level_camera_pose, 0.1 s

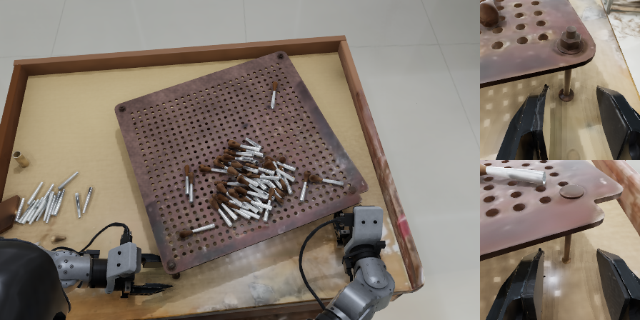R 213 762 346, -3 33 94, 100 1 3, 40. L -132 764 220, 91 40 9, 10 -1 -99, 37. Camera 788, 0 86 52, 100 0 0
R553691337497533594600501503040 L467691305591540509510499401037

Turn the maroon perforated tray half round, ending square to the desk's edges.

R553692338497534594600500503040 L469691306591540511512500401035
